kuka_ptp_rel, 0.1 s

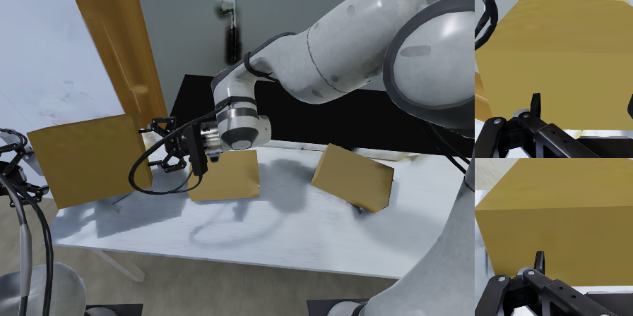R joints 4 31 34 -121 105 127 -27, 423 228 195, -6 98 -16, 58 17 80, 88. L joints 25 17 33 -140 -64 79 37, 360 436 197, 48 -86 -16, -58 -17 -80, 88. Camera -6 3 711, 61 -5 -79, -2 -100 4

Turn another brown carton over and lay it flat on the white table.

R: PTP_REL {A1 0.80, A2 -0.45, A3 0.20, A4 0.09, A5 0.46, A6 2.66, A7 4.09}
R: GRIP(87.1)
L: PTP_REL {A1 -0.71, A2 -1.14, A3 0.46, A4 -0.74, A5 0.24, A6 2.45, A7 -4.02}
